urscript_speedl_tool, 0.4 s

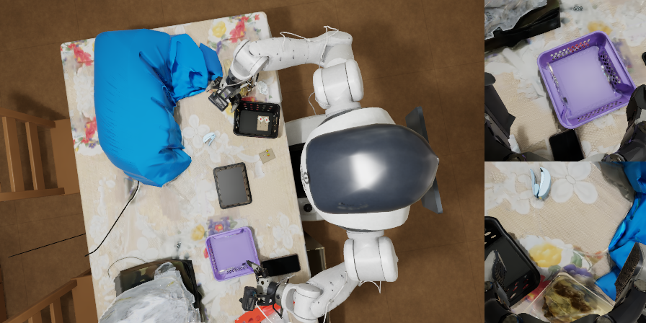R -91 1182 278, -48 76 -44, -74 -9 66, 120. L 2 1121 -385, -82 57 10, 14 2 99, 120. Camera 1348, 0 100 4, 100 0 0

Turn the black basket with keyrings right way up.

speedl(in_tool([0.069, -0.105, 0.062, 0.15, -0.25, -0.35]), a=5) # right
rq_move(0) # right
speedl(in_tool([0.000, 0.000, 0.000, 0.00, 0.00, 0.00]), a=5) # left
rq_move(0) # left
